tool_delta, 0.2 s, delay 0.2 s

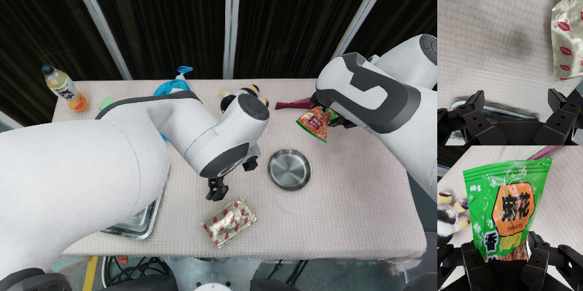R 295 679 354, -19 97 14, 79 24 -56, 55. L -33 756 185, -31 93 -21, 33 -10 -94, 85. Camera 849, 1 93 36, 100 -1 0

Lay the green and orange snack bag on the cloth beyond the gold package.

R466481517498500500501 L462445505506507516501
